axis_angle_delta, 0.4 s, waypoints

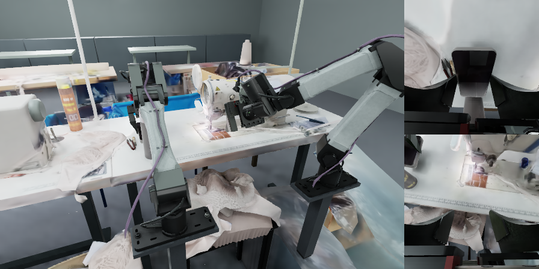R 275 -69 125, 86 12 -49, 15 -99 2, 86. L 523 241 52, 32 0 -95, 0 -100 0, 76. Camera -394 322 480, 83 -31 -46, -35 -94 0

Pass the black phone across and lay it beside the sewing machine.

right position: 0.0 0.0 0.0; gripper: 8.7
left position: -0.1 -7.5 -0.4; rotation: -0.37 0.93 0.03 0.8; gripper: 3.6
